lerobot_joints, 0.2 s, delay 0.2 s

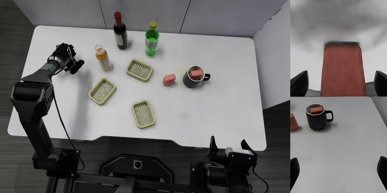R joints -1 1 -24 -4 59 0, 116 -324 224, 85 -6 -52, -5 -100 3, 99. L joints -2 124 -83 46 44 89, 470 412 56, 28 49 -82, -86 51 1, 84. Camera 41 -29 921, 30 1 -95, 8 -100 1
{"right_j1.pos": -0.5, "right_j2.pos": 1.4, "right_j3.pos": -23.7, "right_j4.pos": -4.1, "right_j5.pos": 59.2, "right_j6.pos": 0.2, "right_grip.pos": 100, "left_j1.pos": -1.7, "left_j2.pos": 123.6, "left_j3.pos": -83.2, "left_j4.pos": 45.9, "left_j5.pos": 43.6, "left_j6.pos": 89.5, "left_grip.pos": 84}

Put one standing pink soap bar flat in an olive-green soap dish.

{"right_j1.pos": -0.5, "right_j2.pos": 1.4, "right_j3.pos": -23.7, "right_j4.pos": -4.1, "right_j5.pos": 59.2, "right_j6.pos": 0.2, "right_grip.pos": 100, "left_j1.pos": -1.7, "left_j2.pos": 123.8, "left_j3.pos": -83.3, "left_j4.pos": 45.9, "left_j5.pos": 43.6, "left_j6.pos": 89.5, "left_grip.pos": 45}
